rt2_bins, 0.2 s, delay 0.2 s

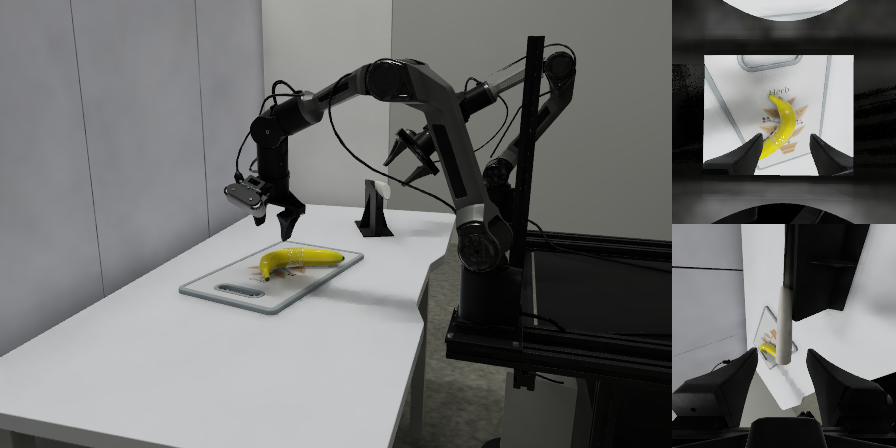R 235 -214 173, 62 41 -67, -64 -23 -73, 62. L 413 158 117, 18 -30 -94, 91 -31 27, 64. Camera -18 1148 411, 28 -92 -26, -96 -29 0

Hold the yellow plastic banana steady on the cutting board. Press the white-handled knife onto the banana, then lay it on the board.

0 128 128 128 128 128 128 101 131 127 127 128 129 130 93
